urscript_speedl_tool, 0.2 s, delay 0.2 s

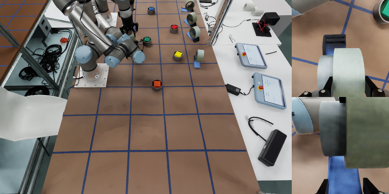R -112 879 926, -20 61 77, 94 -10 32, 54. L -116 765 975, 11 99 -2, 95 -10 30, 49. Camera 989, -1 86 50, 100 1 0

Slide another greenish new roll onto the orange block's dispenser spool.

speedl(in_tool([0.000, 0.000, 0.000, 0.00, 0.00, 0.00]), a=5) # right
rq_move(216) # right
speedl(in_tool([0.000, -0.019, 0.002, 0.00, 0.00, 0.00]), a=5) # left
rq_move(231) # left
